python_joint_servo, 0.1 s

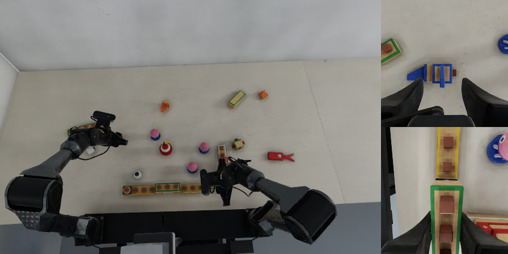R joints 38 78 -24 12 36 -62, 127 -170 59, 0 12 -99, 100 2 0, 31. L joints -9 94 -45 -10 24 18, 332 236 84, 36 -12 -93, -31 -95 1, 51. Camera -40 -48 1013, 40 -3 -92, -5 -100 1
right.servo_j([0.669, 1.360, -0.414, 0.202, 0.623, -1.086])
right.gripper.move(0.031)
left.servo_j([-0.160, 1.648, -0.786, -0.172, 0.411, 0.322])
left.gripper.move(0.051)

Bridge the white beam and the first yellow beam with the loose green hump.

right.servo_j([0.732, 1.393, -0.442, 0.115, 0.642, -0.956])
right.gripper.move(0.000)
